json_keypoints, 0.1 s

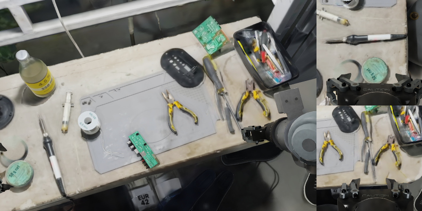R 411 -192 128, 36 10 -93, 28 -96 0, 62. L 283 448 71, 8 -17 -98, -93 -38 -1, 101. Camera 121 43 965, 38 2 -93, 6 -100 0
{"right": {"points": [368.2, -203.8, 239.5, 400.0, -152.1, 128.1, 422.6, -231.2, 128.2]}, "left": {"points": [273.9, 468.3, 188.6, 227.4, 425.5, 70.0, 339.5, 471.1, 71.3]}}

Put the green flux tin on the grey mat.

{"right": {"points": [368.3, -203.8, 239.6, 400.1, -152.3, 128.2, 422.7, -231.0, 128.3]}, "left": {"points": [273.5, 462.0, 151.0, 225.3, 419.4, 33.0, 337.5, 464.9, 32.9]}}
